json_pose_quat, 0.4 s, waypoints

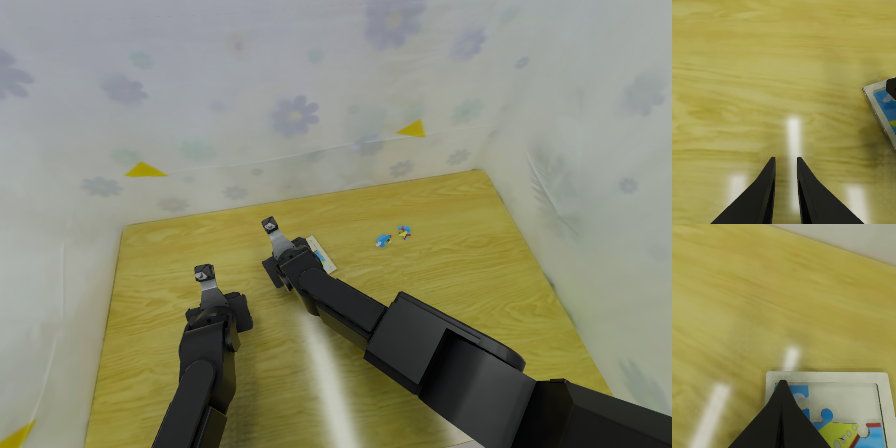R 505 146 31, 53 37 -77, 57 -82 0, 0. L 389 242 67, 62 18 -77, 28 -96 0, 17. Base. Camera 218 24 678, 50 -1 -87, 0 -100 1
{"right": {"position": [0.505, 0.146, 0.031], "rotation": [0.103, -0.897, -0.280, -0.326], "gripper": 0.000}, "left": {"position": [0.389, 0.242, 0.067], "rotation": [0.049, -0.931, -0.132, -0.338], "gripper": 0.017}, "base": [0.000, 0.000, 0.000]}

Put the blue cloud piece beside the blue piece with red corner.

{"right": {"position": [0.504, 0.140, 0.017], "rotation": [0.104, -0.895, -0.285, -0.327]}, "left": {"position": [0.389, 0.241, 0.067], "rotation": [0.050, -0.931, -0.131, -0.337], "gripper": 0.016}, "base": [0.000, 0.000, -0.001]}
